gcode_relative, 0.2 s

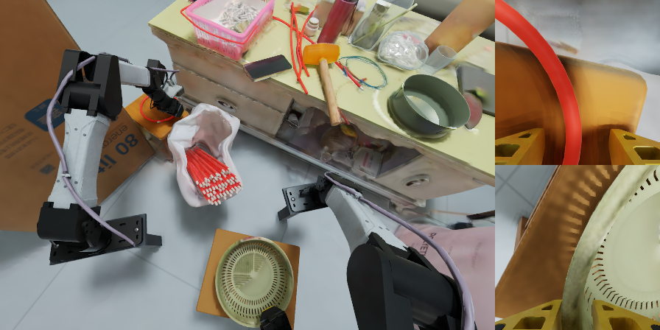R -288 -89 210, 22 2 -98, 96 17 22, 16. L 507 130 122, 15 -23 -96, -57 -82 11, 37. Camera -88 -4 839, 37 -17 -91, -21 -97 10

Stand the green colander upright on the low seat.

T1 G91 G1 X0.0 Y0.0 Z0.0 A0.0 B0.0 C0.0 S0.0
T2 G91 G1 X-0.1 Y-0.1 Z-2.8 A0.0 B0.0 C0.0 S35.6
